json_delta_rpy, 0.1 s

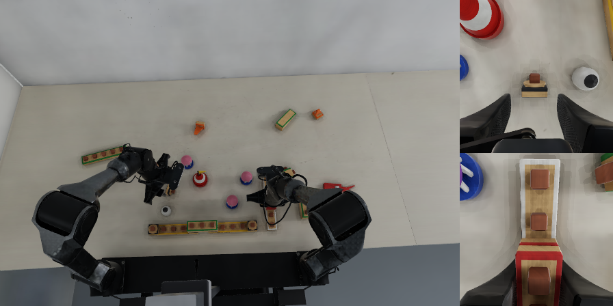R 207 -201 18, 6 0 -100, 0 -100 0, 31. L 265 146 57, -5 -15 -99, -95 32 0, 51. Camera -40 -48 1013, 40 -3 -92, -5 -100 1

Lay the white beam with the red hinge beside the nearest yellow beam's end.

{"right": {"position": {"x": -0.1, "y": 0.3, "z": 0.0}, "rotation": {"roll": 0.0, "pitch": 0.0, "yaw": 0.1}, "grip": 0.47}, "left": {"position": {"x": -0.8, "y": -1.0, "z": -7.9}, "rotation": {"roll": 0.1, "pitch": -0.1, "yaw": -0.6}}}
